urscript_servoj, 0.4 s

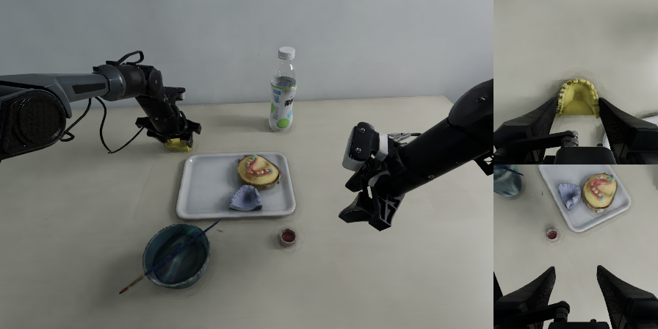R joints 3 86 -40 36 43 -87, 261 -201 100, 19 40 -89, 90 -43 0, 67. L joints -13 141 -111 -1 48 -2, 533 167 25, 31 -7 -95, -21 -98 0, 67. Camera -7 -18 464, 71 0 -71, -2 -100 -2
servoj([0.0509, 1.5028, -0.6903, 0.6212, 0.7438, -1.5110]) # right
rq_move(83) # right
servoj([-0.2326, 2.4695, -1.9446, -0.0205, 0.8460, -0.0318]) # left
rq_move(84) # left

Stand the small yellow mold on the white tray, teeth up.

rq_move(87) # right
servoj([-0.2300, 2.4327, -1.9628, -0.0169, 0.8959, -0.0315]) # left
rq_move(115) # left
